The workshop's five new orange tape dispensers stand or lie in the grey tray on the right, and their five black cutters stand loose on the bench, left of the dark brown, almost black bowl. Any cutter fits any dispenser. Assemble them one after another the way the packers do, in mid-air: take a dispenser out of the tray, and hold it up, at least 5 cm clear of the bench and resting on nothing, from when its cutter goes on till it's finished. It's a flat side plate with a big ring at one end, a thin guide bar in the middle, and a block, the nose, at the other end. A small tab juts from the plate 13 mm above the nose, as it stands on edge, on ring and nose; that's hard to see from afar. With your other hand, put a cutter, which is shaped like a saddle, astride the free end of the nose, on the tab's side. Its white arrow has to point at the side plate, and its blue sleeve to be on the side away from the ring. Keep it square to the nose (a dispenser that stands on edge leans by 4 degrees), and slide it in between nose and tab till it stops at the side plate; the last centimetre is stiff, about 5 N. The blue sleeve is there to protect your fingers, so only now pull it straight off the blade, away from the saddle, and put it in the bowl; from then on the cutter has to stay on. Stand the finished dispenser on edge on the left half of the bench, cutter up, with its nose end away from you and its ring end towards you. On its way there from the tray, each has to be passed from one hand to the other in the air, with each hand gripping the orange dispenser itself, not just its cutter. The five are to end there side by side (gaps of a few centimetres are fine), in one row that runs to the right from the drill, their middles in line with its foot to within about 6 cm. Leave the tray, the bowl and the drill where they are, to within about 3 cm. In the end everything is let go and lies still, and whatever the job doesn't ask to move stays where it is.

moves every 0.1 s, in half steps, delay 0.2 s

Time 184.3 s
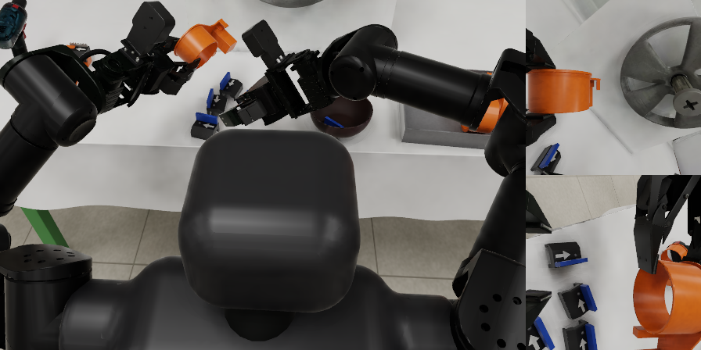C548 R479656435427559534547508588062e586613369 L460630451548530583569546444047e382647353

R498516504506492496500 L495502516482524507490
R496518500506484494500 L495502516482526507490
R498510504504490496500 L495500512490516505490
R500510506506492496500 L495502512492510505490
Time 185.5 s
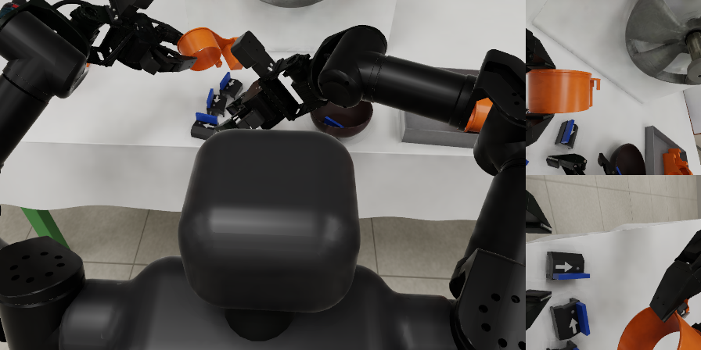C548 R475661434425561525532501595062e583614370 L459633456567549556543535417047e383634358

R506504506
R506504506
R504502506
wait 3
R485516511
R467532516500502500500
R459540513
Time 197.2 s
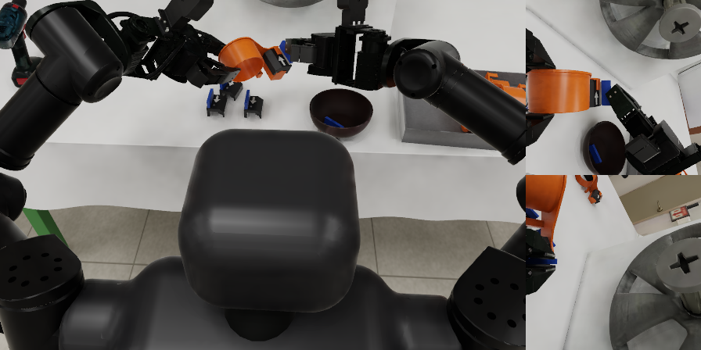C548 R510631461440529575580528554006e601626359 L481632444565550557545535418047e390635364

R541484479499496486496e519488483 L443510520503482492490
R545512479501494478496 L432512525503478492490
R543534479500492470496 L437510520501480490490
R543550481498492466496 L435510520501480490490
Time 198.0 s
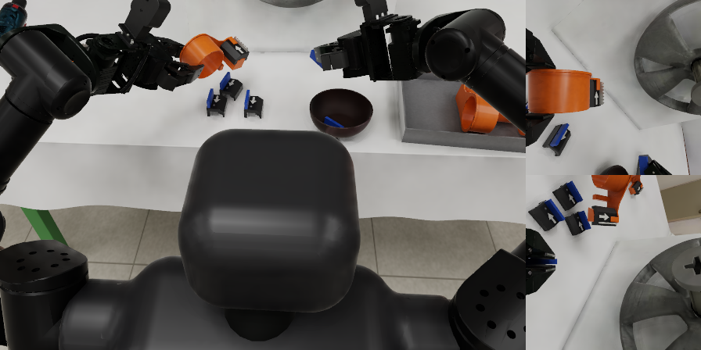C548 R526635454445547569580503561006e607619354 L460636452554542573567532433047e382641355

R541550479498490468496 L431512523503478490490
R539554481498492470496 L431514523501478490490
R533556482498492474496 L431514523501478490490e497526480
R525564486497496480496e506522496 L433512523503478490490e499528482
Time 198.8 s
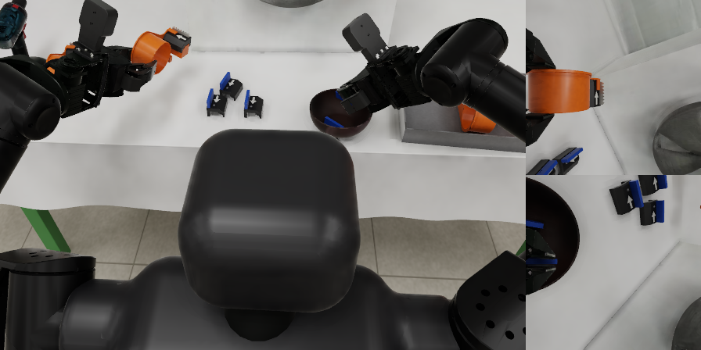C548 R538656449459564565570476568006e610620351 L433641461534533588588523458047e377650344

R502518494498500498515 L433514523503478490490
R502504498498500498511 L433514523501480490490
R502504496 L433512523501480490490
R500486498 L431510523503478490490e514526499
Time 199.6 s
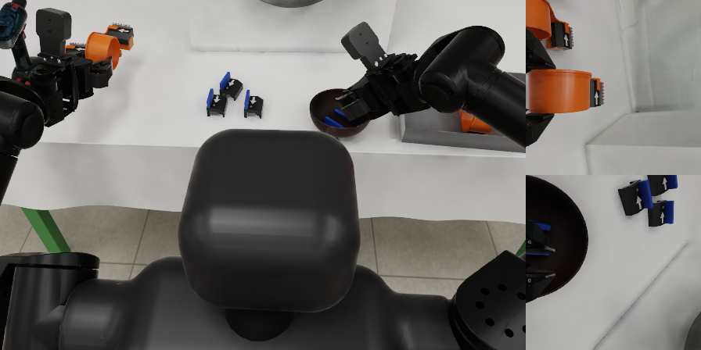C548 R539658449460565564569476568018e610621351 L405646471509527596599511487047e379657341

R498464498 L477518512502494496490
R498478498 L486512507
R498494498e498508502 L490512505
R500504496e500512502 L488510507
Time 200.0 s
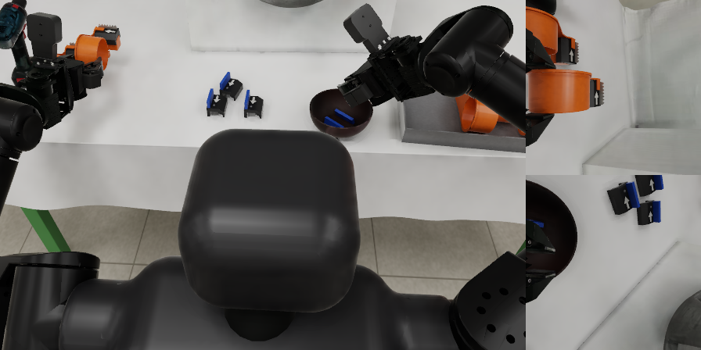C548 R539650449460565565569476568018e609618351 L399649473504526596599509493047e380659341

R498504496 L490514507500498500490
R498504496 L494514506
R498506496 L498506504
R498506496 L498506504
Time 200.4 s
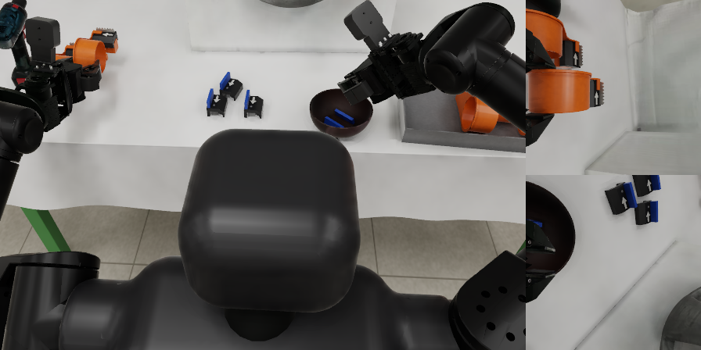C548 R539649449460565565569476568018e609618352 L397652475503526596599508494047e380659341

R498506498 L496508504
R498506498 L498508502
R500504498 L498508504
R500504498 L498508506
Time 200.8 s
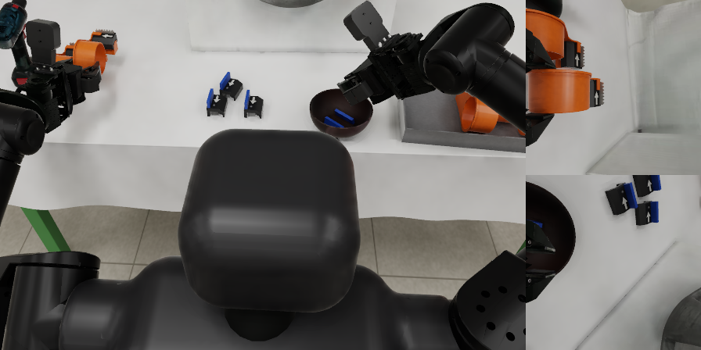C548 R539649449459565564569476568018e609618352 L397653475503526596600508494047e381660341

R500504498 L498506504
R500504498
R500504498
R500504498
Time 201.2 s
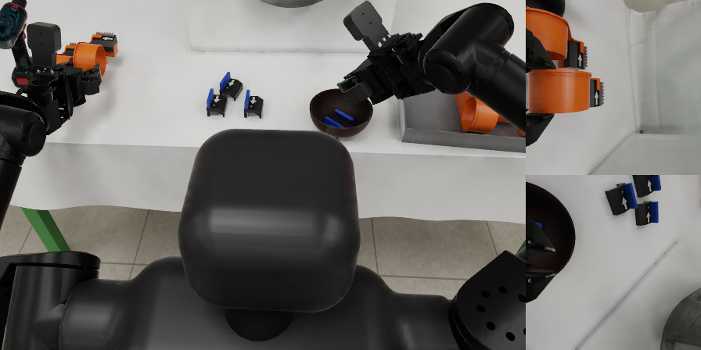C548 R539649449459565564569476568018e609618352 L396655476503526596600508494047e381660341

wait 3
R518502497498496496540 L500518500
R536502494493494492540 L500538498
R550500497493498490540 L500548498
R550500499493498490540 L500542498
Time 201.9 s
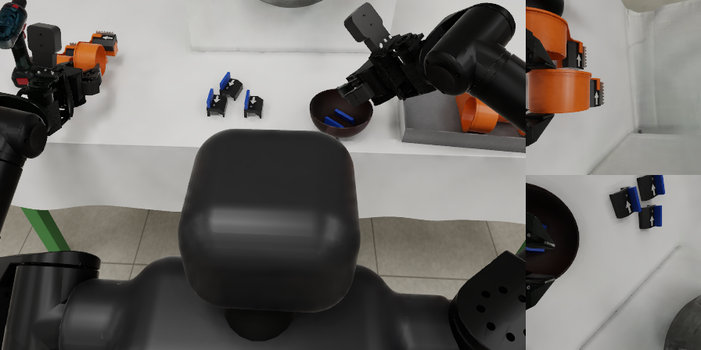C548 R540650448459567562567476570038e609618351 L396656476503525597599508494047e381661340

R550500497491496489535 L500526500
R550500497493496488522 L500518500
R548500497493498490509 L502508500
R550502497491498491500
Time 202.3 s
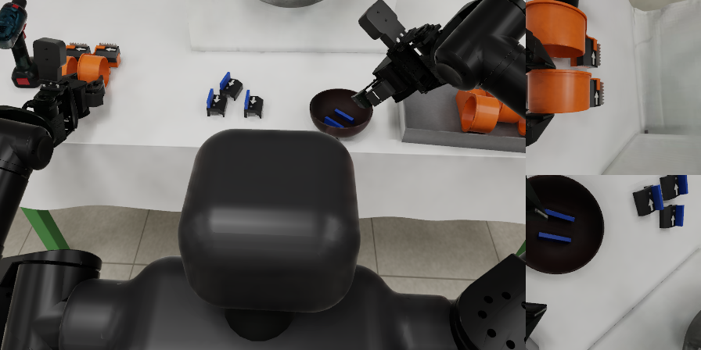C548 R549651446462574556562476574088e611614349 L396663476503526597600508494047e382663338

R550500499493496490500 L500504498500500500515
R550500499493496490500 L500504498500500500515
R550502497493496490500 L500502498500500500512
R548500497493496490500 L500500500500500500505
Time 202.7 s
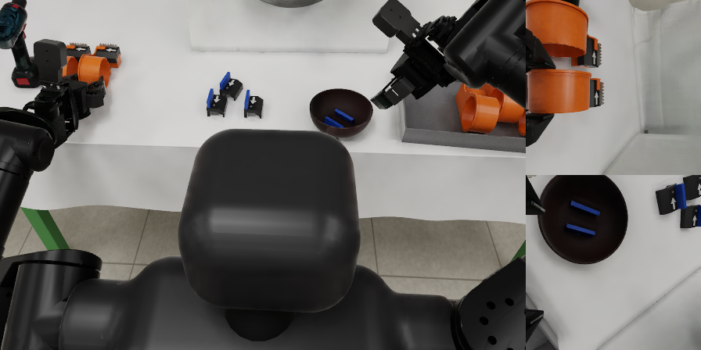C548 R558651445465579550558476578093e612611347 L396663476503525597600508494052e382663338

R550500497491498489500 L500488474
R548500497493498488500e504498496 L500478448
R546500497493496490500e504502496 L508474439498500500500
R546502495493496490500 L518478441496500500500
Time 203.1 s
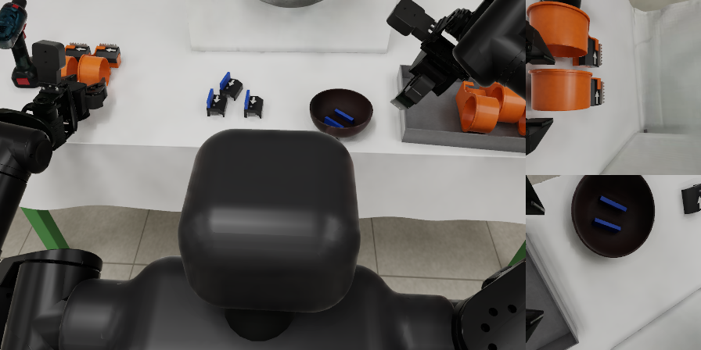C548 R568651444470585544553476581093e613609346 L396662473503525597600508494060e381663336

R550500497493496490500 L541486459492500501500
R548500497491496491500 L558496474490500501500e519516519
R550502497491496491500 L573498485490502501500e528520532
R548502497493496490500 L575496487490504499500
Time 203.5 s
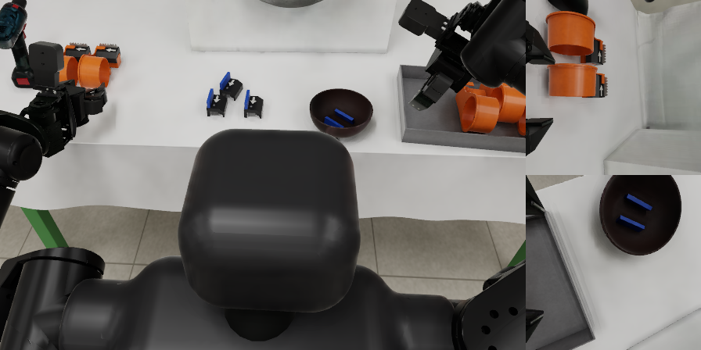C548 R576652443475589538548478585093e613608345 L401659463502530596600508495060e379663332

R550500495493496490500 L575494489490504499500
R550500495493496490500 L573496487490502499500
R550500497493496488500 L575496487490502499500
R550502495491496489500 L575496489490502499500
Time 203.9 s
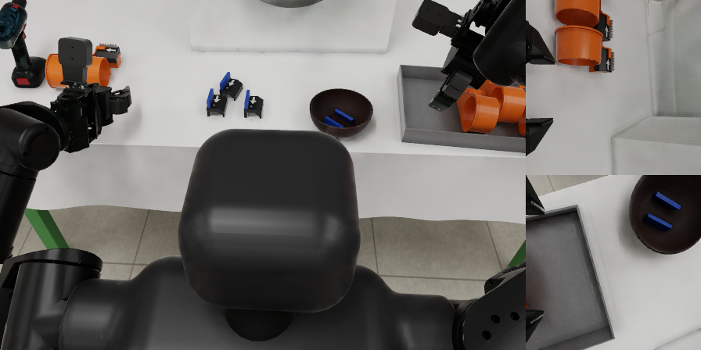C548 R585652441479593531543480588093e614607344 L415659460503537593600506494060e385667339

R548500495491498491500 L575498489490504499500
R546500497493496490500 L573500489490504499500
R546500497493496490500 L571500487488502501500
R546500495491496491500 L573500487488502501500
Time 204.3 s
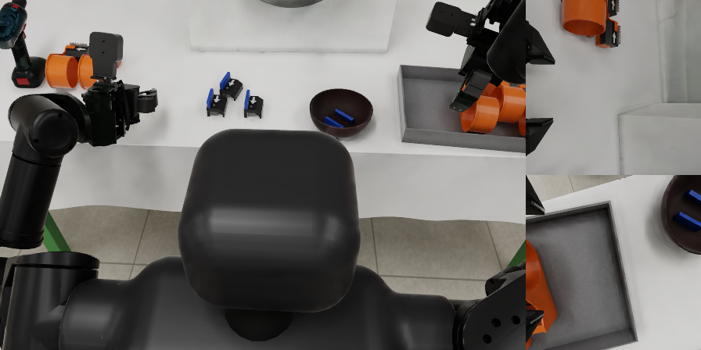C548 R595653440485596525538482591093e614606343 L430659457504544590600505493060e393669348

R546500495493496488500e500508504 L573498489490502499500e522484535
R546500497493496488500e500508504 L573500489490502499500e510476529
R546502495491496491500 L569504489488502501500
R548500495491496491500 L573504487488504501500
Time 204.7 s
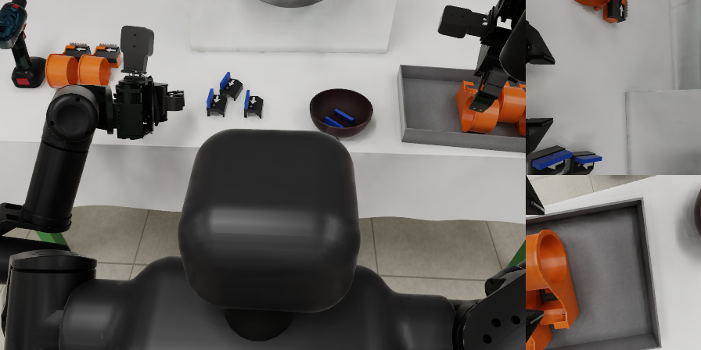C548 R604653439492598519534485593093e613606344 L444659454505551586600503493060e402668356

R546500495493494490500 L573502487488504501500
R546498495493496490500 L571502489490502499500e512470529
R546500495491496491500 L571502489490502499500e500462528
R546500497493496488500 L567504485488502503500
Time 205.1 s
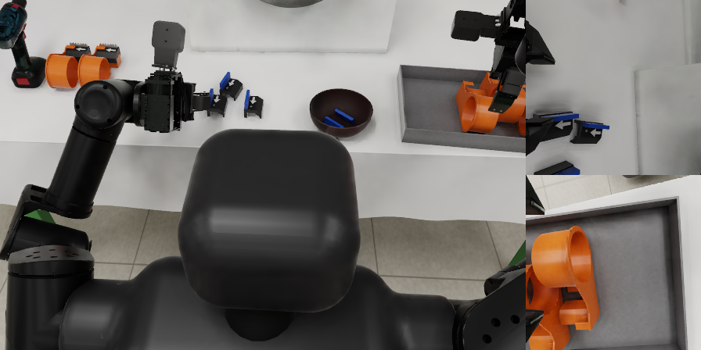C548 R613653437498599513529488595093e613606345 L459659452506558581600502491060e407665362

R546500495493496488500 L569502485488502503500
R546500493491496491500 L565502488490502503500e488426533
R546498495491496491500 L555502490492502505500
R546500495491496489500 L545502491492502505500
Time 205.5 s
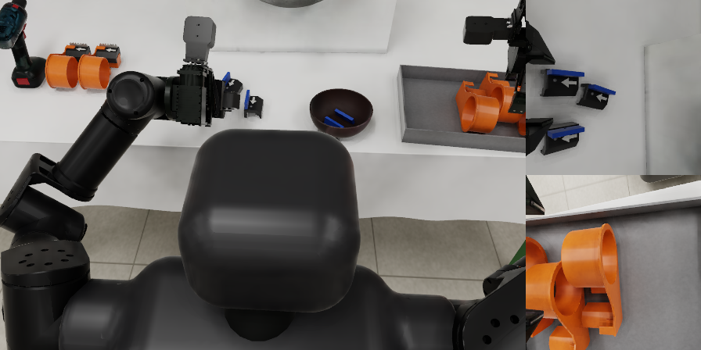C548 R622654436505600507524492597093e612606346 L473660449507565576600499491060e407656368

R540502495493496490500 L540502493494502502500
R536502496493496492500 L532500494496500502500
R530502496496498494500 L526502494e503466512
R524500496496498494500 L520502497496502502500
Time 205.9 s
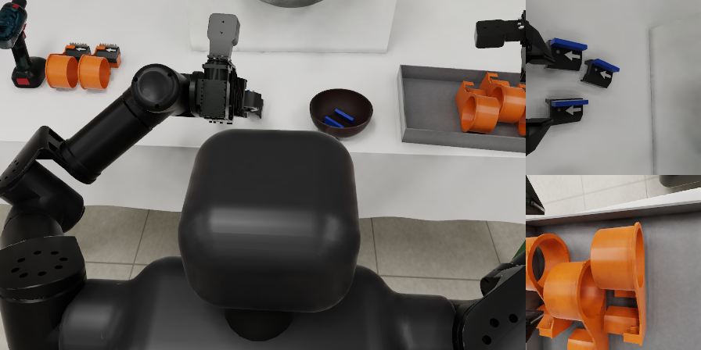C548 R631654435512599502520496598093e610606348 L483660447507569572600500490060e408647372

R520500497496498494500e490488507 L514502497
R518500497e490488507 L514502497496500500500
R518498497498500496500 L514502495e496466506
R516498499498498496500 L514502497e490458507
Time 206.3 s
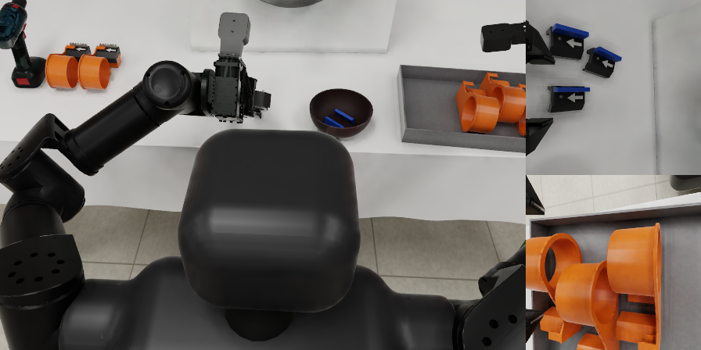C548 R635654435515599499519498598093e608605350 L487660447507570571599500490060e409642374

R508498499
R512500497 L508502495498502502500
R516500497498500496500 L510502495
R512500497 L508500497e494464504
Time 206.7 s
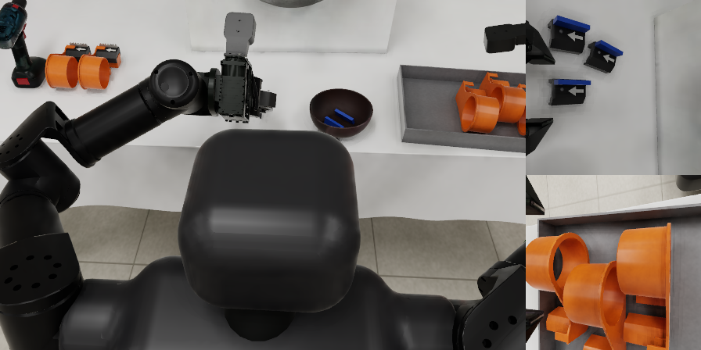C548 R637654434517599498517499598093e607605351 L489660446507571570600500490060e409637376

Le490464503
L494498500
hold
hold
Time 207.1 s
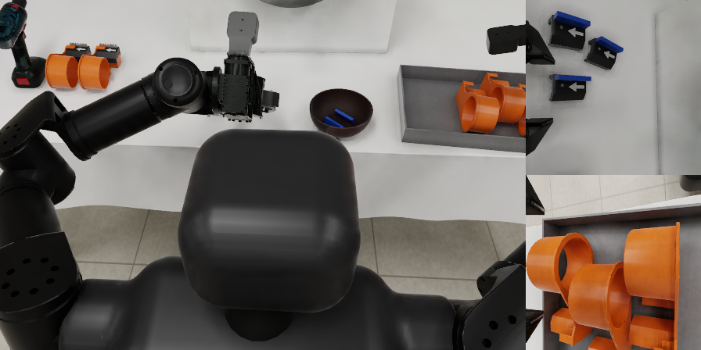C548 R639654434518598498518499598093e607605351 L490660446507571570599500490060e408633376

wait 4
R504522504 L501518516
R511546507 L502536534
R510556503 L499544540
R508552501 L500542536e512492505
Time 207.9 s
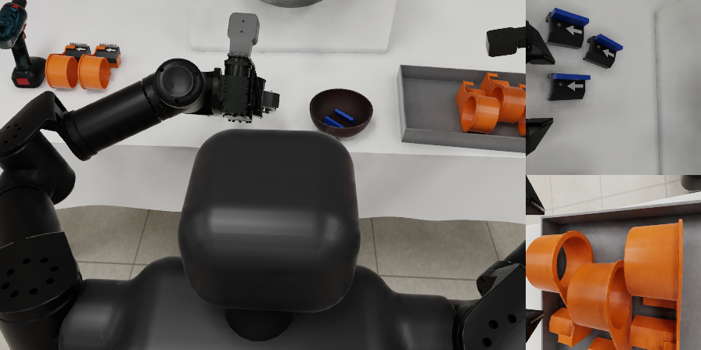C548 R640657435519598498517499598093e607606352 L491662448508571570599499489060e409633376

R506538500 L500532526e508486505
R508530495 L497520520
R506514498500500502460 L499510512500498500460
R502508498500500502460 L498504506498498500460
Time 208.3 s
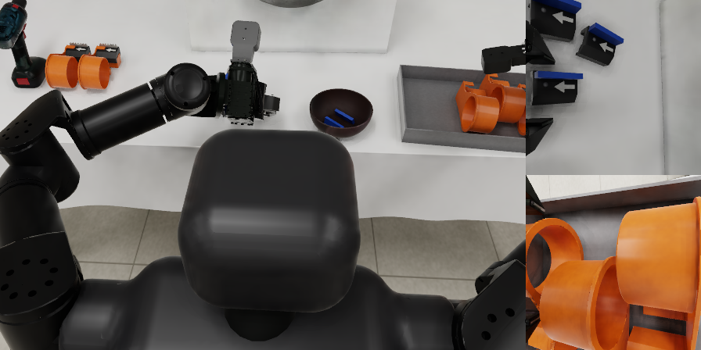C548 R641666435519598497517499599093e607610353 L491669454508572569599500489060e410633377

R500502500500500500460 L500502502500500500460
R498502500500500500460 L500502502500500500464
R500474500500500500460 L500476500500506500464e494470500
R500446500500500500460 L498452498500512500464e490454501
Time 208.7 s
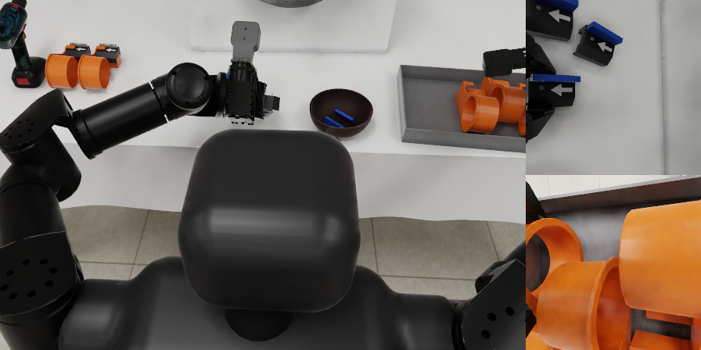C548 R642667435519598497517500599075e607610353 L491670455508572569599499490038e411632377

R500430504 L494456500502522502490
R498430504 L498482496502532502490
R484436505508502505490 L492496497502536502490
R468442508513506509490 L490498495500536500490
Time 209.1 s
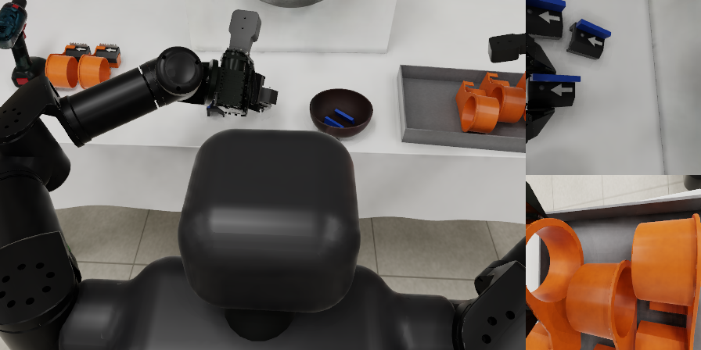C548 R642657434519598496517501599075e606607353 L492664454517572567597499476038e408626377

R450464505517508513490 L490498497500534500490
R438480508521510515490 L492496497502534502490
R432488507521510517490 L494494496502534502490
R430486507523508516490 L494494496502534500490
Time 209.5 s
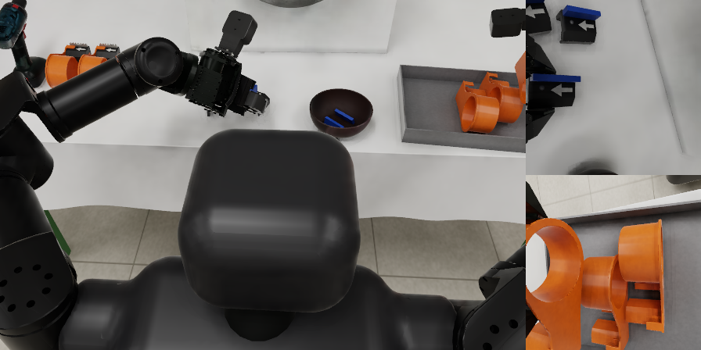C548 R634647436513599505523492597075e608602348 L491664452535572559586499450038e403623374

R430486507523508516490 L492494497500534500490
R432486505523510516490e520496469 L492496497500536500490
R432488507523510516490 L494496496502536500490e494500496
R434488504521510517490 L492500495500534502490e494500496
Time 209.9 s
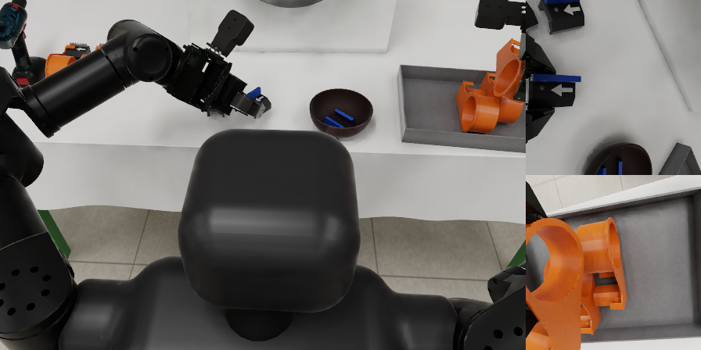C548 R620645437502598521532480593075e614602341 L491664450551572548569499428038e401620373

R432488505519510517490 L495498492500534500490
R430486507519510517490 L494498494502536500490
R430488505519510515490 L494500496502536500490
R432488505517510515490 L494502496500534502490
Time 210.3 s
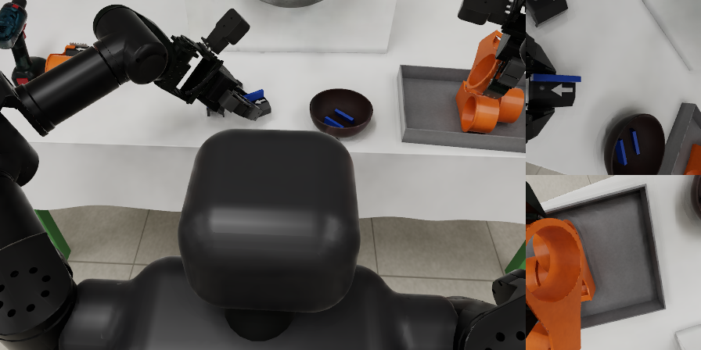C548 R607642439493593536543470586075e617602337 L491664447562572532546499411038e400619372

R432488505515510517490 L494502496500534502490
R432490505513510515490e499518512 L496500494500536500490
R432490505511510515490e495518518 L494502494500536500490
R428490505511510515490 L494502496502534500490
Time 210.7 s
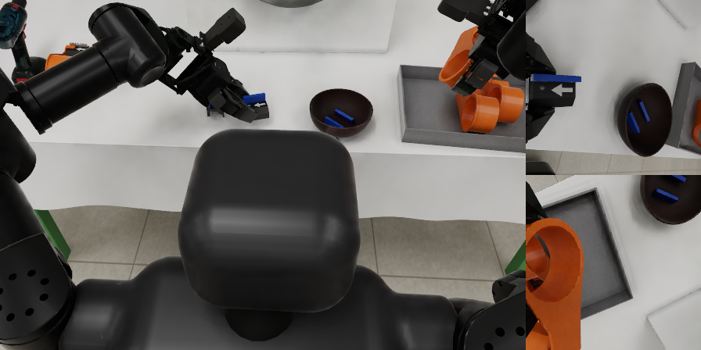C548 R593641440487587547553466578075e617604337 L490663445568572513520499402038e400618373

R428488505509510515490 L496502496502534500490
R428490505505510516490 L496502496500536502490
R430490507505510516490 L496504496500536502490
R430490507505510516490 L494506496500534500490e537522518
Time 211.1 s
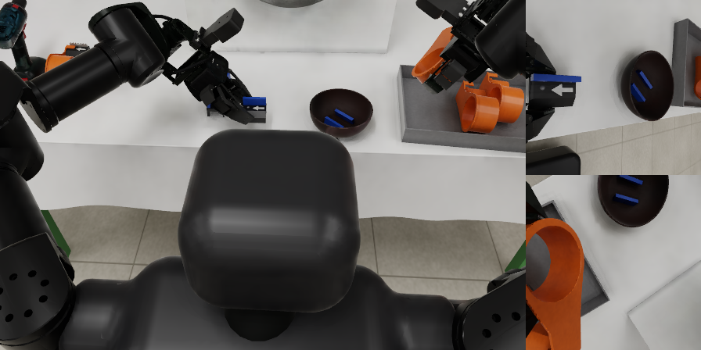C548 R579640441482582554563468570075e615607341 L489663443570572494492500400038e404618375

R432490507503510516490 L494524498500524500490e529530514
R428490507501510516490 L500538502500516498490
R430492505499510516490 L502536500500508500490
R428492505499510516490e470506534 L500526502
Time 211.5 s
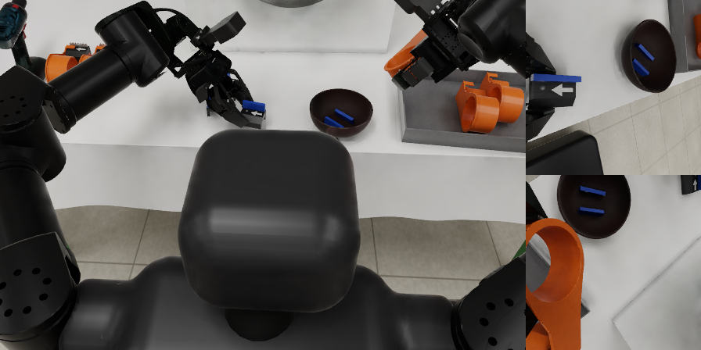C548 R566639443479579558572473564075e610610349 L488665442566572479470500405038e410622377

R430492507497510518490e470496528 L500512502500500500514
R434494504495510516490 L500506502500500500514
R434496504495510516490 L500504502500500500512
R430498505493510517490 L500502500500500500505
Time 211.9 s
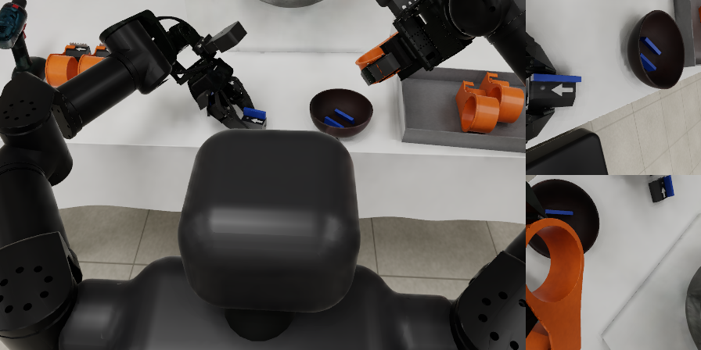C548 R551638444475577558580482558075e603611356 L488669442566572478468500405043e411624378

R432498507493510517490e477480514 L490478505
R432500505493508517490e481476509 L482452507
R440502506491510513490 L479434511
R438504504491510513490 L479430509504498498500
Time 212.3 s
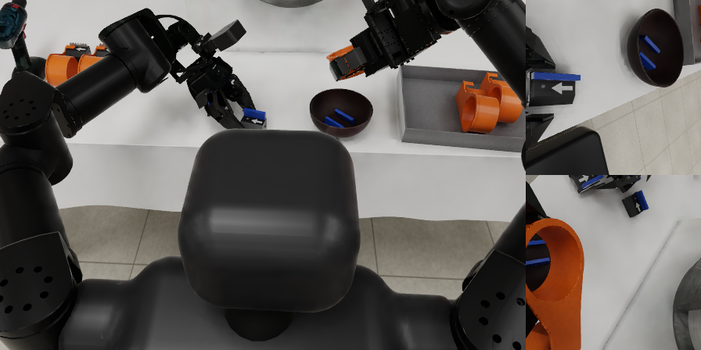C548 R536637445469576557585495553075e597610361 L487667441565572477467499406051e411623378

R434500504491510515490 L489448493518492495519
R434500504491510517490 L501466478531490490519
R444502504493508513490 L507478461533492490513
R452502503493506511490 L509484459534492492500
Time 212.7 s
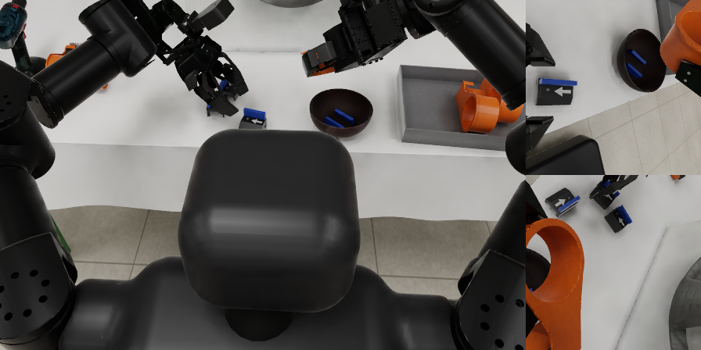C548 R523637446465576555589508546075e592609364 L484656442568572487472509404061e404618375

R462500505495506508490 L511482461534492492500e435516454
R468502502495506508490 L512478469533490490500e445518456
R474502502496504506490 L512470477533490490500
R478502501496502504490 L511464485534490492500
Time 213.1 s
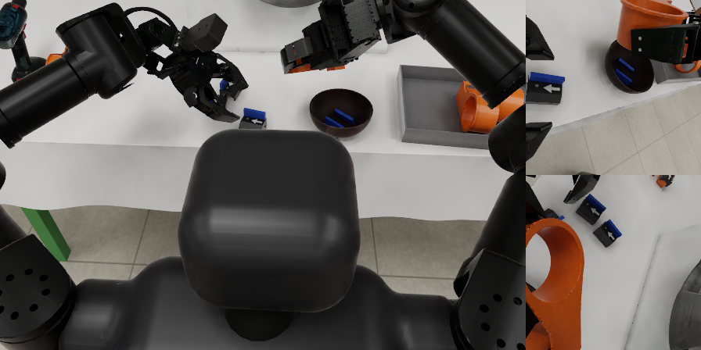C548 R514637447462576553590516541075e587609367 L486652436573567510481535408069e389619365

R482500501496502504490 L514452495533492490500
R486500501 L512446501533492490500
R488500501498502502490 L511446507532490492500
R488500501498502504490 L509452509526492494500
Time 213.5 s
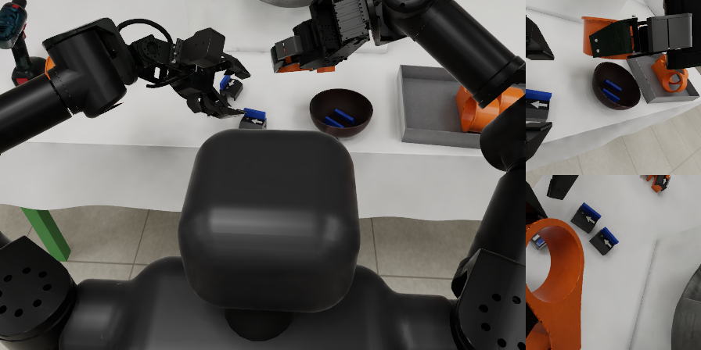C548 R509637447460575552590520539075e585610368 L488643435576557531491557418069e382620358

R492502501 L509458509522494495500
R496500498 L505476508512496497500
R494498498 L504482504510496497500
R494498498500502502490 L503476508512496497500
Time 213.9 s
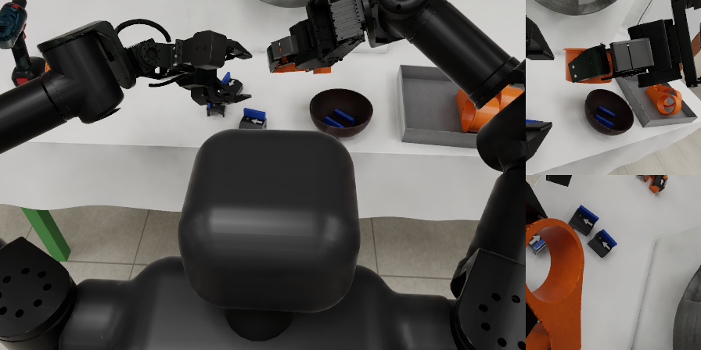C548 R508637447460575552590522538075e584610369 L490635436577547544498570429069e380619357

R494498498 L504478506510498497500
R496498498 L502480506510496497500e500508502
L502482504508498497500
R498498500 L504486504506498498500
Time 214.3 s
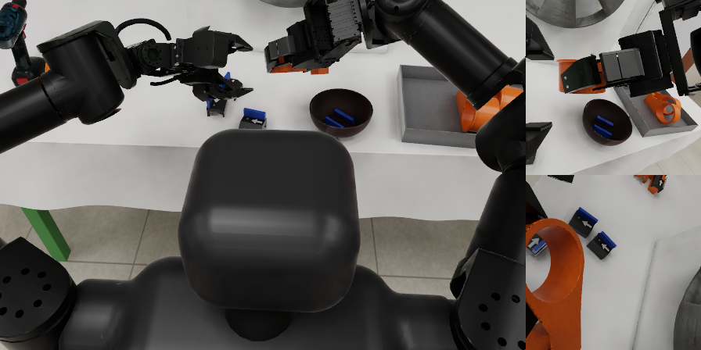C548 R506637447460575552590523537075e584611369 L491631438576542549501575434069e380619356

R496498500 L504486506508498497500
R496498500498500502490 L504486504508498497500
L504490502
L500496502
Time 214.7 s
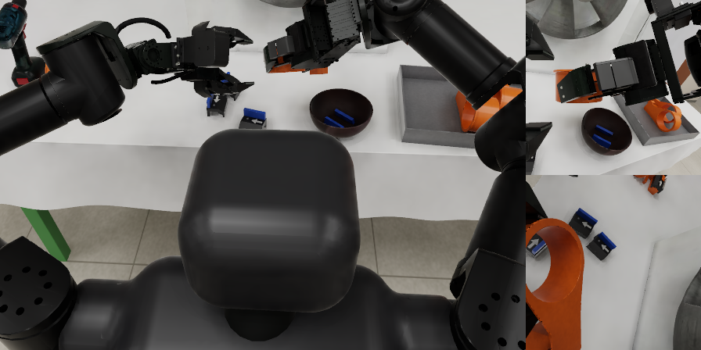C548 R506637447459575552590523537075e584611369 L491628438576538552503578438069e380620356

hold
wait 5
L519510517
L536520532502502500500
L542528531
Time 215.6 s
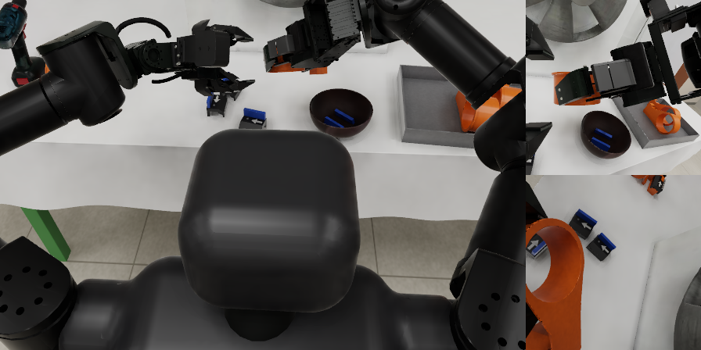C548 R506637447459575552590524537075e584611369 L492627439576537553504579439069e381620357

L538528529
L530520522
L521516517
L511508509500500500460
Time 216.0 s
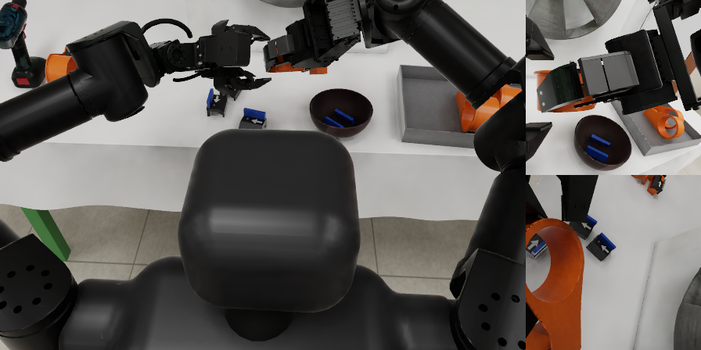C548 R506637447459575552590524537075e584611369 L500631445577537553503580440069e387622363

L504506502500500500460
L500504500500500500460
R498502496 L500500502500498500460
R498502496 L500500502500498500460
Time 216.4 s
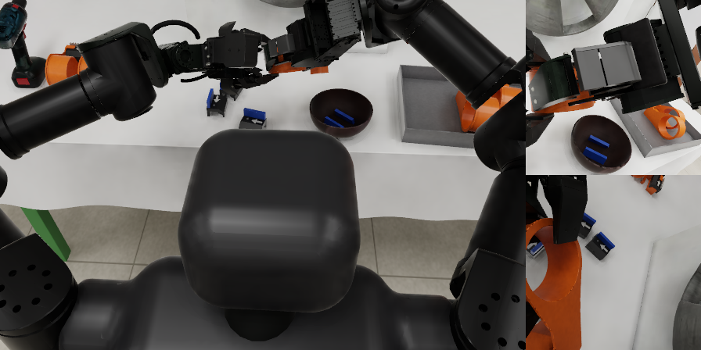C548 R506637448459575552590524536076e584611369 L502633447577537552503580439048e389622365

L500502502500500500460
R498500496500500500519
R498500496500500500519
R498500496500498500516
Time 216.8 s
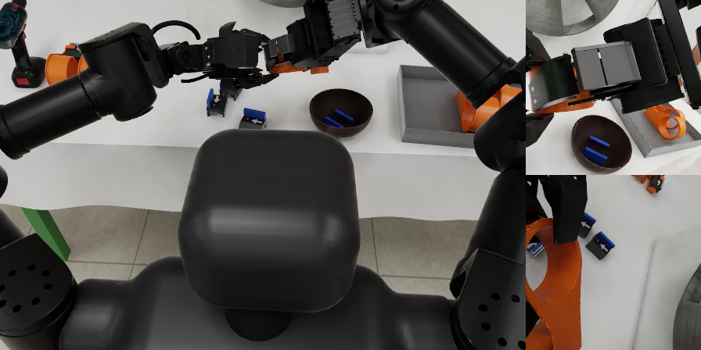C548 R506637448459575552590524536076e584611369 L502633447577537553503580439047e389622365

R502502500500500498507 L498496502
R513480489 L488498503496494496490
R524460474 L476500504489488493490
R534450470502500500500 L472502502487486493490
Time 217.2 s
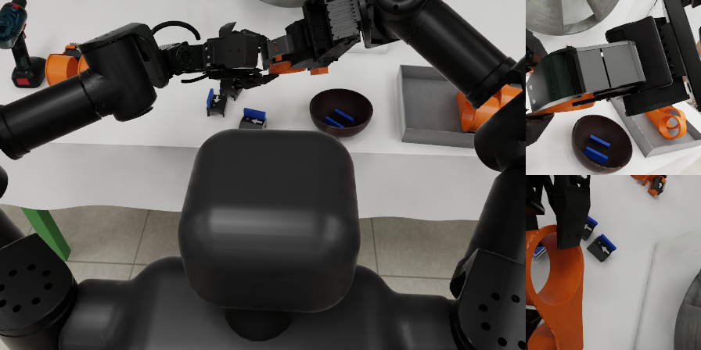C548 R506636446459575551590524537093e584610369 L502633447576537553504579439047e389622365

R534452470502496500500 L474502502487486493490
R515494481506484498467 L474500502489488493490
R498534494512472497467 L474500502489488493490
R488564499510468495474 L474502502487486491490
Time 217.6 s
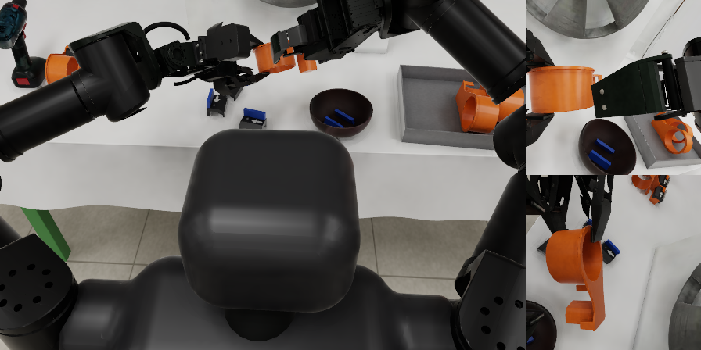C548 R510628440457575550588523541090e588608366 L496633448573538557515573433047e387623363

R488564501510470495491 L474502502487488491490
R484564501510468495500 L472502502487488493490
R482564499510466495500 L472502502487486493490
R484554501512470497500 L474500502489486493490e496512494
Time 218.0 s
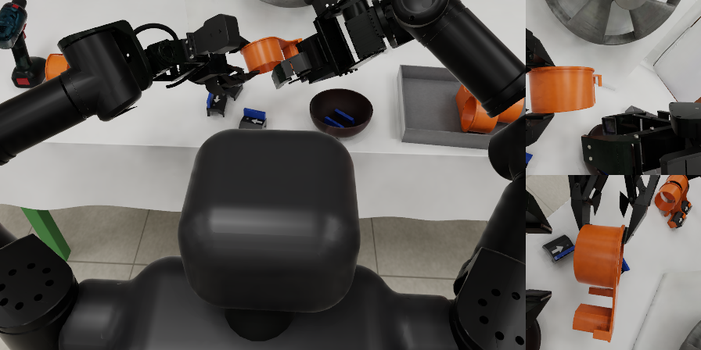C548 R507640438447573544576517563061e589614367 L490634449569539561526566429047e385623362

R486546501510472497500 L474502502489488493490e496512494
R492536503508476497500 L474502502487488491490
R498532504508482495500 L472502504487486493490
R500528502506486496500 L474500504489488493490
